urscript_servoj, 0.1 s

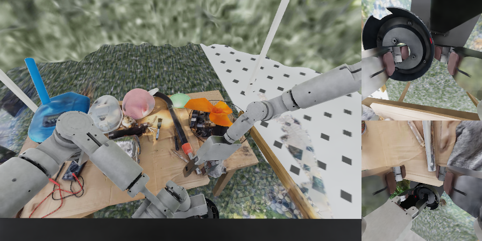R joints -1 74 126 83 -39 23 11, 375 -75 738, -10 39 -92, 20 -89 -40, 101. L joints 13 106 34 -102 -64 57 38, 189 -60 621, -1 -17 -99, -19 97 -17, 62. Torso joints 300. Base. Head 0 50. Camera 62 -2 1522, 64 0 -76, 0 -100 0
servoj([-0.0163, 1.2916, 2.1973, 1.4505, -0.6841, 0.4055, 0.1915]) # right
rq_move(0) # right
servoj([0.2335, 1.8483, 0.5850, -1.7769, -1.1094, 0.9878, 0.6696]) # left
rq_move(99) # left
set_torso([0.300])
set_base([0.000, 0.000, 0.0000])
set_head([0.0008, 0.8721])

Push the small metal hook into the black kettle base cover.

servoj([-0.0120, 1.2903, 2.1908, 1.4644, -0.6872, 0.3905, 0.1942]) # right
rq_move(1) # right
rq_move(102) # left
set_base([0.000, 0.000, -0.0002])
set_head([0.0021, 0.8737])
